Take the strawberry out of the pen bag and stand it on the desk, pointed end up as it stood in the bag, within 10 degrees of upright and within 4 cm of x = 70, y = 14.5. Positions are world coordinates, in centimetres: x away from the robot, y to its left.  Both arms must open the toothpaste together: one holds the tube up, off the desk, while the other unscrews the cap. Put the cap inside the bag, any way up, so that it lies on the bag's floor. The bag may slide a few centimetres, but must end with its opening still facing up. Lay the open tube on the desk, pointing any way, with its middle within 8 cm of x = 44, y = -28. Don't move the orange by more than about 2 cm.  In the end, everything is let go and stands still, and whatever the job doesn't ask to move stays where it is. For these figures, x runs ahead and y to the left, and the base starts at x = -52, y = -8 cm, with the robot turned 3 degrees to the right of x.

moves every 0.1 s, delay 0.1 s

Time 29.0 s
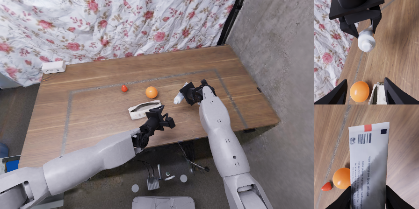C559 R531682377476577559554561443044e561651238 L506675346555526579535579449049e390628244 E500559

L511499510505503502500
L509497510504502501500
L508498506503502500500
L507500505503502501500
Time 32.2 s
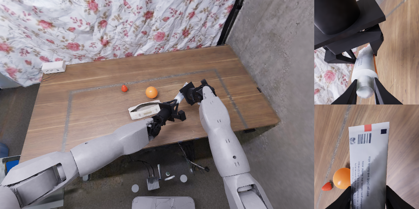C559 R531682377476577559554561443044e561651238 L521677360560520577529585456022e406633255 E500559

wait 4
L499500500486495482490
L500499500472490464490
L499499499466487455490
R500501498 L501502496467488456490
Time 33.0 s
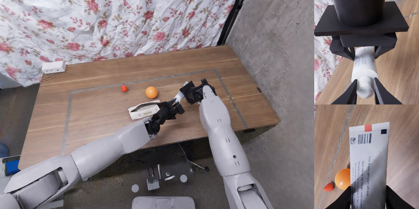C559 R531681377476576560554562443044e561651238 L521676361561520577557557441022e408636251 E500559

L501503495467488455490e524524464
L501502495466488455490e528524463
L501502495465487453490
L502503495465487453490
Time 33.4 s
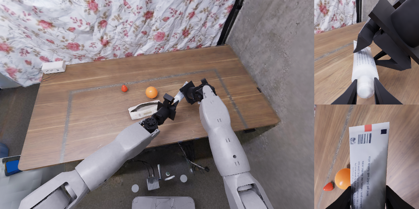C559 R531681377476577560554562443044e561651238 L520676361561519577580484442022e417645238 E500559

L503503495464487453490e540520463
L503502496463487452490e547519463
L501500494478492470490
L501501491493497490490
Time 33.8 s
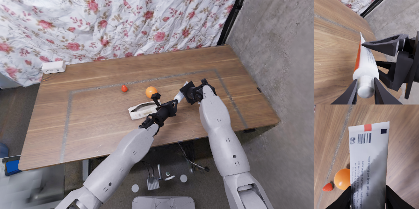C559 R532682377476577559554561443044e561651238 L520676360559519578556421477022e429651226 E500559

L496499492
R499497501 L495497493
L496495494
L498497496
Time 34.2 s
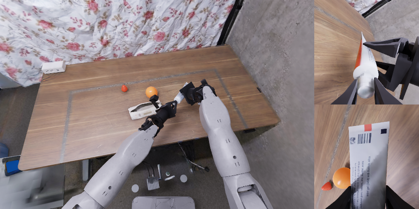C559 R531682376476577559555561443044e561652238 L519676358559520579554418480022e430652223 E500559

L499498498
L500497499
L500497500
L500498499
hold
L500498500
hold
L500498500
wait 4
R509506496500495496500 L486500494497500503490
R518513493500491491500 L473501487494499506490
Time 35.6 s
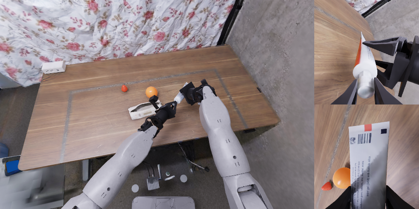C559 R531682376475577559555561443044e562651238 L518676357559520578554418480022e429652222 E500559

R520513493499492491500 L473502488495499506490
R526515493499493490500 L471510498492498509490
R525517491499490489500 L470516506488497513490
R526520489499487488500 L468513509487497514490
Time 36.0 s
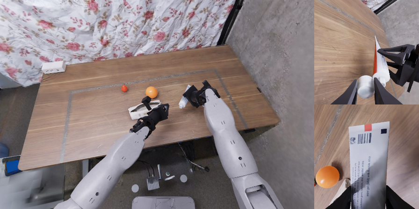C559 R537687374478580556569553451044e570651237 L507680354554535577564423490022e422651219 E500559

R532521489499488486500 L467508513488498513490
R534520489499488486500e533494497 L464508515488497514490e497496515
R532520489499488487500 L465510514488497515490e501497516
R528523490499488487500 L468512511488497514490
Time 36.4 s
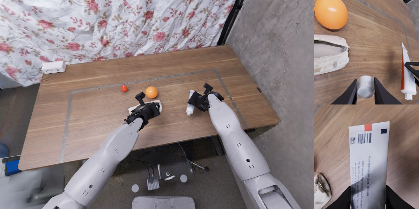C559 R546695369482584551585540465044e582650236 L493685358542558570578438505022e419649224 E500559

R527526491499489487500 L471513510487498513490
R523527494499491489500 L471512511487498513490
R519523498499494492500e525489509 L473510512489498512490
R513515501500496495500e520489510 L480504511493498508490
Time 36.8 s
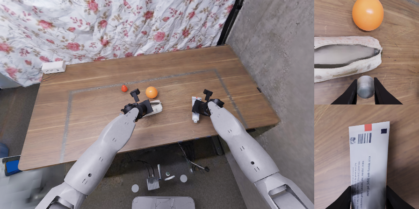C559 R553707364488587547594525478044e591648236 L481692361526576559588456517022e420648231 E500559

R509504504 L486505508493498507490
R511496506 L489508504492498508490
R504495505 L491509504493498508490
R503496503e508494506 L495505504495499505490
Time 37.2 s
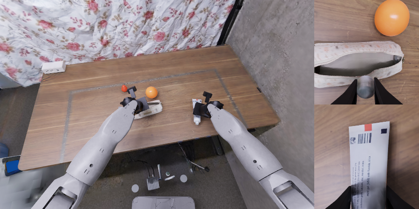C559 R555710364489588547596523481044e596646238 L474695363515584552592469524022e421647237 E500559

R502497503e510493506 L498505503495499505490
R505496504 L500507501495499505490
R506496504 L502507501495499505490
R502498501 L503506500495499505490
